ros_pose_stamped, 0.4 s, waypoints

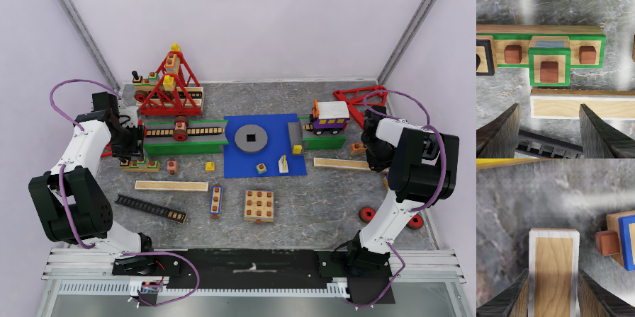R 323 -459 20, -6 -64 -77, -100 9 0, 31. L 320 371 108, 35 0 -94, -2 -100 -1, 39. Camera -110 4 850, 49 3 -87, 1 -100 -3
right_pose: {position: {x: 0.3227, y: -0.4585, z: 0.0204}, orientation: {x: 0.634, y: -0.694, z: 0.228, w: 0.253}}
right_gripper: {position: 0.0311}
left_pose: {position: {x: 0.3198, y: 0.3706, z: 0.1084}, orientation: {x: -0.984, y: 0.008, z: -0.176, w: 0.003}}
left_gripper: {position: 0.0393}

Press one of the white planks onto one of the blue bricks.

right_pose: {position: {x: 0.3178, y: -0.4601, z: 0.0763}, orientation: {x: 0.633, y: -0.696, z: 0.227, w: 0.252}}
right_gripper: {position: 0.0173}
left_pose: {position: {x: 0.3200, y: 0.3710, z: 0.1078}, orientation: {x: -0.985, y: 0.007, z: -0.172, w: 0.001}}
left_gripper: {position: 0.0389}
